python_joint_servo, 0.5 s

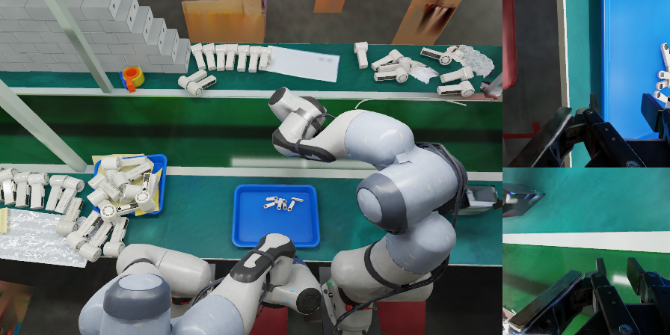R joints -8 8 33 -124 -36 103 50, 459 -219 202, -11 -60 -79, 9 79 -61, 29. L joints -12 -29 -84 -161 6 149 -9, 110 -50 97, 53 12 -84, 85 -1 53, 50. Camera -134 43 1208, 46 2 -89, 3 -100 -1
right.servo_j([-0.136, 0.147, 0.577, -2.156, -0.624, 1.799, 0.871])
right.gripper.move(0.029)
left.servo_j([-0.216, -0.498, -1.463, -2.811, 0.103, 2.596, -0.165])
left.gripper.move(0.050)

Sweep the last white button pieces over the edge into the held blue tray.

finish()
